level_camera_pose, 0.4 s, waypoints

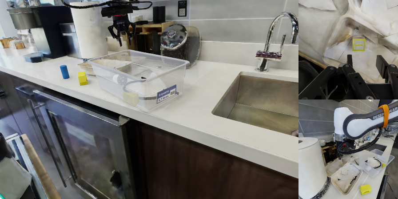R -130 153 936, 7 99 8, -100 6 4, 44. Camera 273, -3 46 89, 100 6 0
R468538484507599508400506504044

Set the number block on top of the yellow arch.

R469559484497600504400497500045
